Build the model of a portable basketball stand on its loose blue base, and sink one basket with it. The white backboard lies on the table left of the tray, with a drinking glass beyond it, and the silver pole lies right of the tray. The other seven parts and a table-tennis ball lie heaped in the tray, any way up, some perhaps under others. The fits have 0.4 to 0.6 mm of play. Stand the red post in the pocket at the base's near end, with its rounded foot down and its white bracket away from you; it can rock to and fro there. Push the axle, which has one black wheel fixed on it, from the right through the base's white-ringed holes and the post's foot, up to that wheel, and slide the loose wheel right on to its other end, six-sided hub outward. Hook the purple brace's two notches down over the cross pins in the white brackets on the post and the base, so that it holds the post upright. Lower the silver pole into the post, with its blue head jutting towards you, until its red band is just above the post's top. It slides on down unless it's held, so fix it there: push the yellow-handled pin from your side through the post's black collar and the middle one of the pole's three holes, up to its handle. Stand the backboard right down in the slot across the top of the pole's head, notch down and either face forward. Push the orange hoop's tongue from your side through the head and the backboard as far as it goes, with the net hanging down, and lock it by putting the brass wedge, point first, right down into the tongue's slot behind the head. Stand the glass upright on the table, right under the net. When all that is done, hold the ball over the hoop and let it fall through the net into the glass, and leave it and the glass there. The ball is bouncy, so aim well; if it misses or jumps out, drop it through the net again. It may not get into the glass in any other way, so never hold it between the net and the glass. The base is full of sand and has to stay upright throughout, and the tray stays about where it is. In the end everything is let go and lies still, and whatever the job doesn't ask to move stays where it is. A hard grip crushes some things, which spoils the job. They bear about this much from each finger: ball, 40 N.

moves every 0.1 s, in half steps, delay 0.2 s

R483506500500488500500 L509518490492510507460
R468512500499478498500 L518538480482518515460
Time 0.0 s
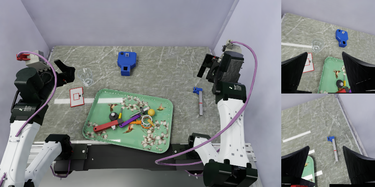C558 R586646374524546585595507469086 L424642372506518598595468500087

R435526493499458498500 L531564460472534528466
R409534488502440495500 L545580444465548535493
R383542486506424493500 L553588428462560541500
R372542486510416492500 L560590416461568543500
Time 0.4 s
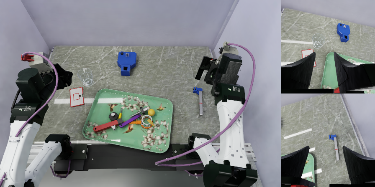C558 R582650373517549586597507477086 L425648370511527596596474496044

R365538491514412492500 L560590412465574542500
R364536493517410493500 L560590412467576543500
R364534498521410494500 L560594416470578540500
R364532498525410497500 L560600418472578539500
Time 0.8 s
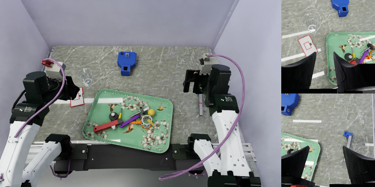C558 R564660369485550585599507514086 L432661359530548583595490472042

R363530496527412498500 L558608423472578537500
R362528492529412502500 L556608429473578536500
R372534486525418503500 L555608433476578533500
R384536479521426505500 L555606433477576528500
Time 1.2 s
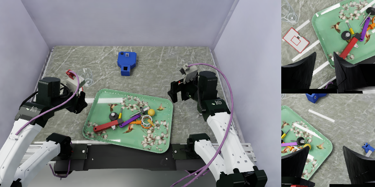C558 R545670366451547574585505553086 L441676348545566560580500439042

R413526481519444503500 L550600431477572524500
R434514481515456505500 L545590435480566521500
R460494492515472505500 L535566447485550512500
R476486499515482505500 L525546460491538506500
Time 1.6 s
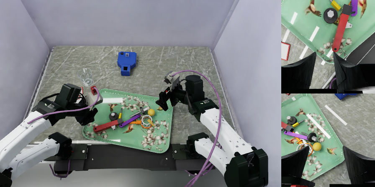C558 R530680362430546555564505577086 L448694337549582530552500415042

R483486500512488504500 L518520480497522499500
R485488500510490503500 L516502492500514496500
R486490497508490503500 L514496497500510494500
R488490498508490503500 L511496496500508494500
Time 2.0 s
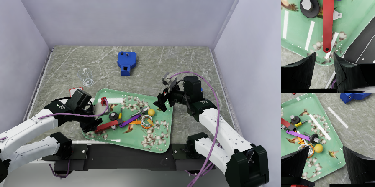C558 R528681362427544552559504580086 L450702331546587516537497407042

R491492499507492502500 L511496496500506494500
R493494498504494500500 L511494496500506494500
R496498500 L509496496500504496500
L507496495
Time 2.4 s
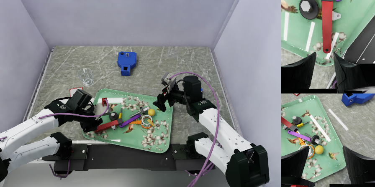C558 R527679362424541551556502583086 L451702331547587516536497407042

L505496496
hold
hold
hold
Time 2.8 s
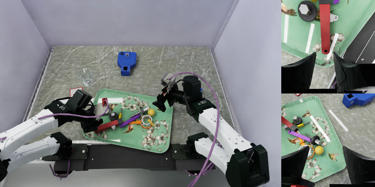C558 R526679362424541550555501583086 L452702331549586515534497406042

hold
L506506509502496499500
L514508518506494498500
L525522525506494498500
L532536526506494498500
L530548521505494502500
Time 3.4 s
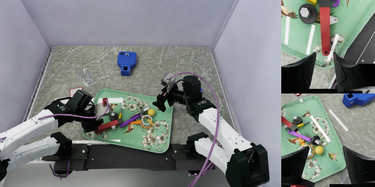C558 R526679362424541550555501583086 L454702332551585516533498406042

L526552518503494503500
L518542514503494503500
L515530516505494502500
L508520516505494502500
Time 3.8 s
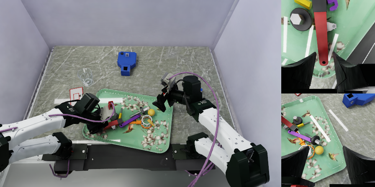C558 R526679362424541550555501583086 L458711331549586512531496405042

L503516512503494503500
L498510512503494503500
L495508509503494503500
L494506507501494504500
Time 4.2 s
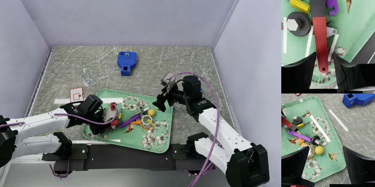C558 R526679362424541550555501583086 L460713332550586513530496405042

L492506507501494504500
L492506507501494504500
L492506507501494504500
L491506506501494504500
L493504505501494504500
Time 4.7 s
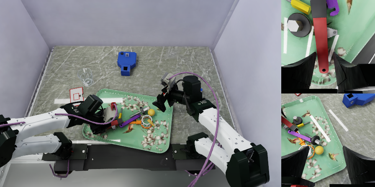C558 R526679362424541550555501583086 L460713332550586513531497405042

L496502501
hold
hold
hold
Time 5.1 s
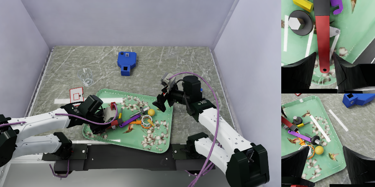C558 R526679362424541550555501583086 L459713333548586515533498406042

L502500499500502500468
L502500499500502500467
L502500499500502500477
L502500499500502500487
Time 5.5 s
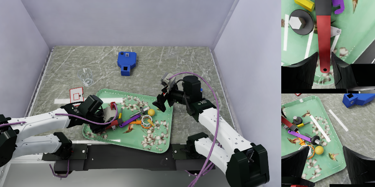C558 R526679362424541550555501583086 L459714333548587516534498406029

L501500497500502500486
L501500497500502500486
L496498495496502501490
L492496490495500504490
